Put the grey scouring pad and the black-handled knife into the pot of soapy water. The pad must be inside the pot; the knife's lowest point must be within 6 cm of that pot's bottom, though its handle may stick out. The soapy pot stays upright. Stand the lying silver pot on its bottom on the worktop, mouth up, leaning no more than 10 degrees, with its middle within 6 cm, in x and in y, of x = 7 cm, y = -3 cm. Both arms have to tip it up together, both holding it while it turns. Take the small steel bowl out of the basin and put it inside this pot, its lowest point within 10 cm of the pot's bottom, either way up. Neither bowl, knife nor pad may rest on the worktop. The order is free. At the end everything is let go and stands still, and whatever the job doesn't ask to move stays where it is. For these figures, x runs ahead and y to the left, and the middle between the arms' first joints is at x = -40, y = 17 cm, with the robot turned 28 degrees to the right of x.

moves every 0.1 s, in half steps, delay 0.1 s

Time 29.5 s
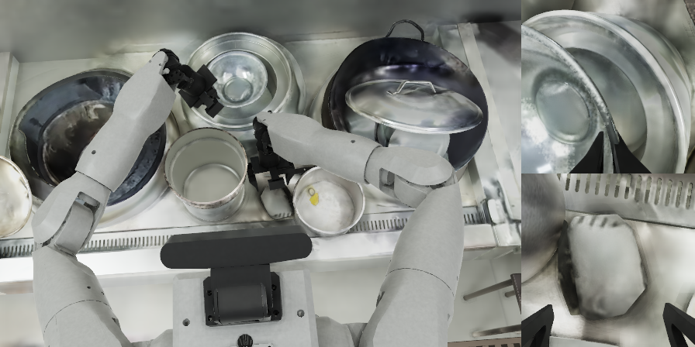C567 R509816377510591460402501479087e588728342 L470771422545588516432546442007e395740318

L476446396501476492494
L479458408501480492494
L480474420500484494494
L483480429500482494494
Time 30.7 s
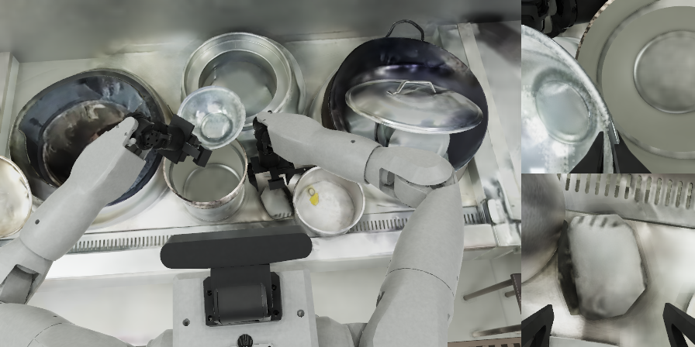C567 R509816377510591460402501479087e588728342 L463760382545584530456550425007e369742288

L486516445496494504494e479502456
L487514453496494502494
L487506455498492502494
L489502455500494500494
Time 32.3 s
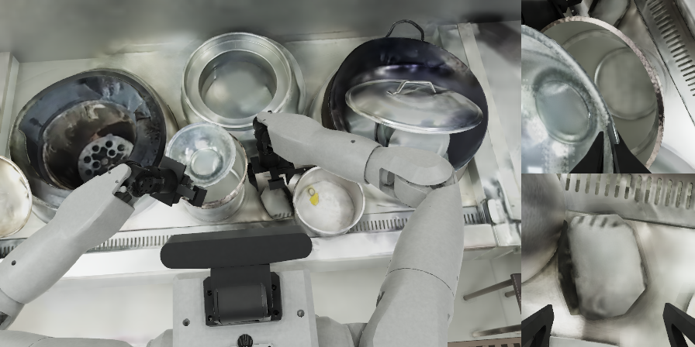C567 R509816377510591460402501479087e588728342 L458764360541586530464545419007e359739271

hold
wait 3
L500504500496500502494
L500510500490500503494
L502520504479502508494
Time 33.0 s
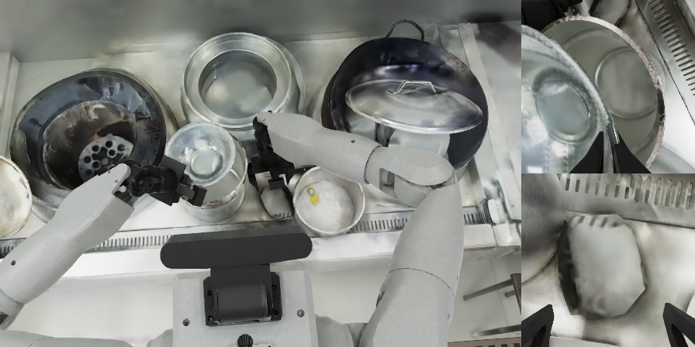C567 R509816377510591460402501479087e588728342 L457765360540587529463544418007e359739272

L503526508473504512494
L507524513471504512494
L507528511469502514494
L505532510469500516494
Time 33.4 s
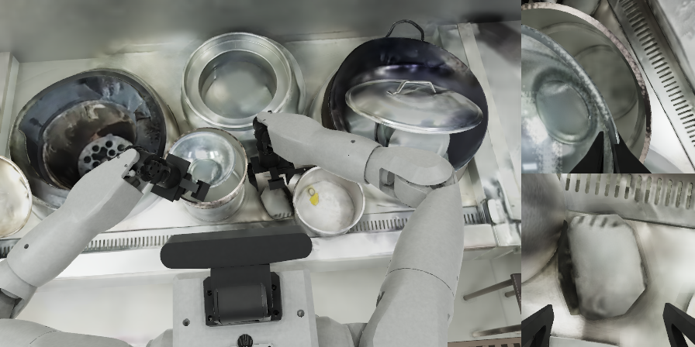C567 R509816377510591460402501479087e588728342 L457772359530595506458519411007e364741281

L507532511469500516494e527488568
L509532513467500514494e523478572
L503532514465500517494
L501530520465500517494
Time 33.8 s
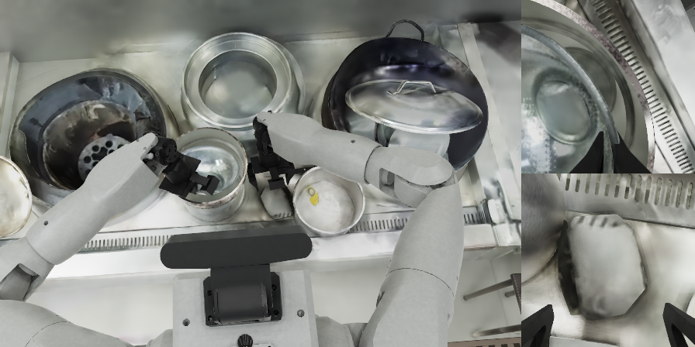C567 R509816377510591460402501479087e588728342 L457780359519596482457492410007e370740293

L510532523469500516494e539480575
L513536513467500516494e530460578
L507536515465500517494e528440588
L500538524471500516494e530452576
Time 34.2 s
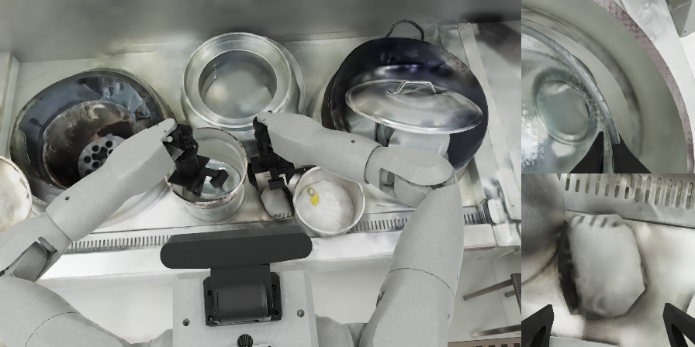C567 R509816377510591460402501479087e588728342 L459789360511592463459470414007e376737305

L500536526479500512494e529464562
L502524522487500507494
L507516509494500502494
L504518502e503478518
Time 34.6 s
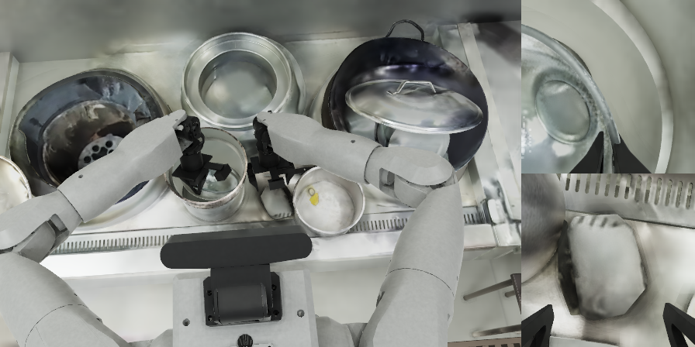C567 R509816377510591460402501479087e588728342 L459794364506589454462460417007e379731313

L500522496e499470520
L494512504
L497502514
L499502508e501472518
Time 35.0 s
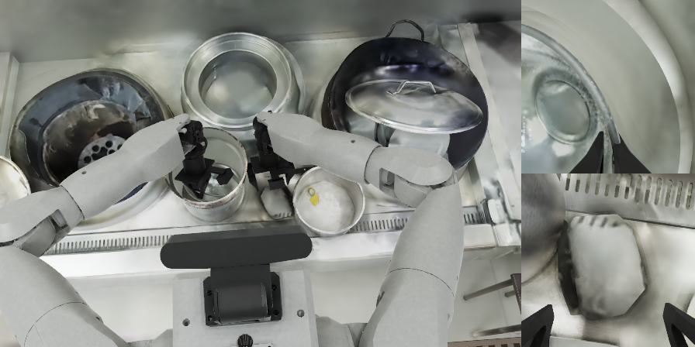C567 R509816377510591460402501479087e588728342 L459799364506588454462459417007e379728315

L498510498e499466520
L496504504
L499500510
L500504504500500502520
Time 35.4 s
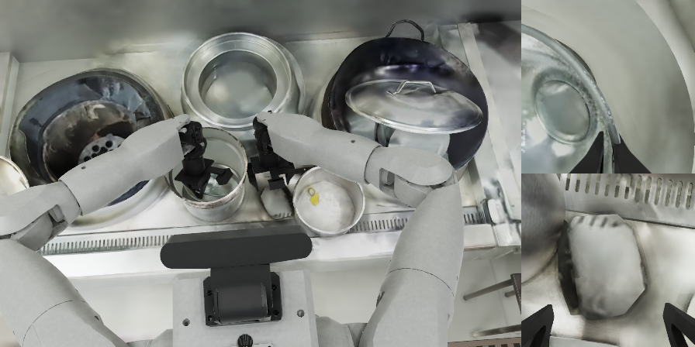C567 R509816377510591460402501479087e588728342 L458801364506588454462459417007e379725317

L500504496498502502520e503490508
L502502496498502500516e501488508
hold
hold
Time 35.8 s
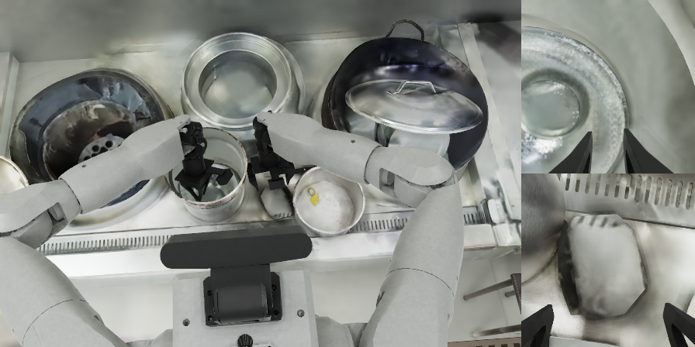C567 R509816377510591460402501479087e588728342 L458801363506588453462459417024e379724318

hold
hold
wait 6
R500508496 L500486500
R501514492 L500472502
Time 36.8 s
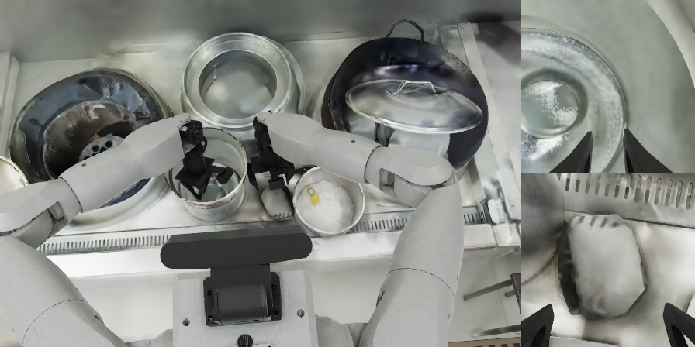C567 R509816377510591460402501479087e588729342 L459800364506588453462459417024e379723319

R501528484498500500500 L501448508
R502538478 L503430508e487454513
R501532484 L501444512504500498500e487454513
R501532484496500500500e495530484 L497440518512498497500
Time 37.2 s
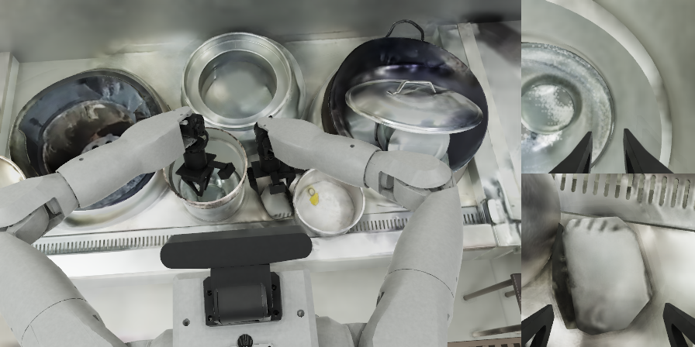C567 R509821374509591459402501479087e588731340 L461791364506588452460458418024e378719320

R501534484e493532481 L497434510516498495500
R499532482 L494448502510500497500
R497526484 L494448504519500491500
R497518492 L495438508529498488500
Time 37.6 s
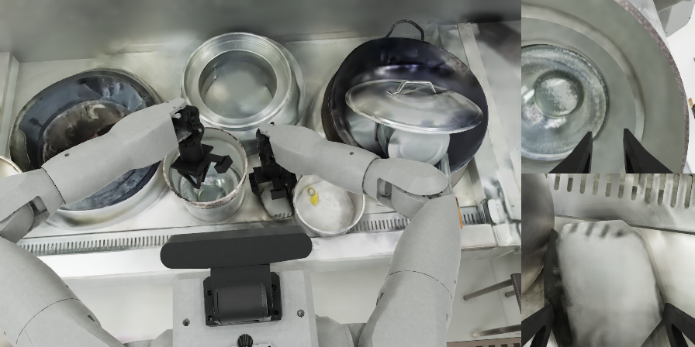C567 R510827372509590458402500480087e588736338 L461780366510592462459469414024e372711318

R496510496 L486430497529498486500e443458458
R496504498 L472434500527498488500e443456454
R496502498500500500494 L454440503519498493500
R496502500500500500494 L442452500512498497500
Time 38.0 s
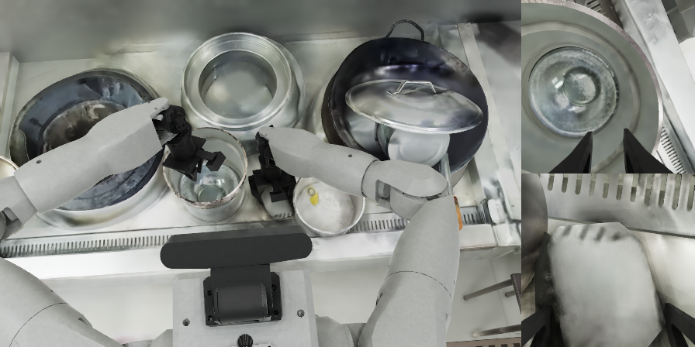C567 R510828371509590458402500479086e587737337 L459768366518596477457486411024e365706312

R496500500500500500489 L452466496506498496500
R496500500500500500489 L454474497
R496500500500500500489 L460480495
R498500500500500500489 L464482497
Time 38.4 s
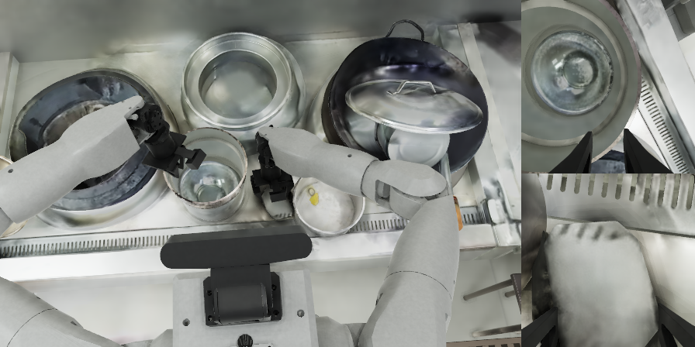C567 R510828372509590458402500479073e587737337 L449762365519596481458491410024e358702304

R500500500500500500494 L472484498e483476483
R500500500500500500494 L476488498e487478487
R500500500500500500494 L480486503
R500500500500500500504 L484488503
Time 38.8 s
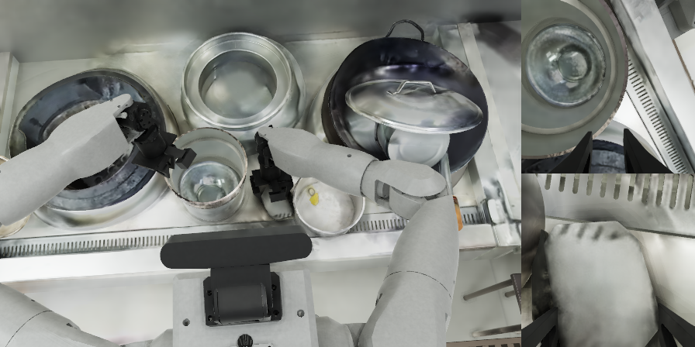C567 R510828371509590458402500479073e587737337 L444758365519596481458491410024e355698301

L486494499
L484492499
L484492499
L486492499
